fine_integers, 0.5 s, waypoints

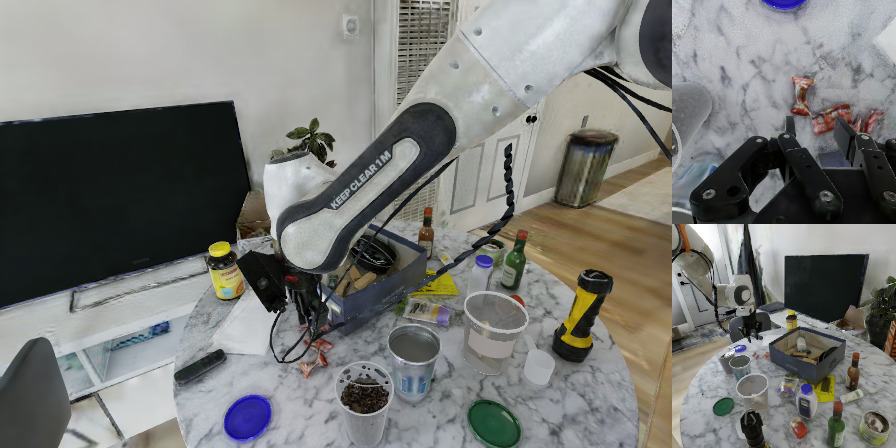R 641 266 122, -1 0 -100, 98 -18 -1, 42. Camera 229 528 591, 68 -58 -45, -66 -75 -5
64094,26564,12241,-24047,-20142,86,4173

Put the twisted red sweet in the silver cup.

64199,26585,1630,-23982,-20300,30,4191
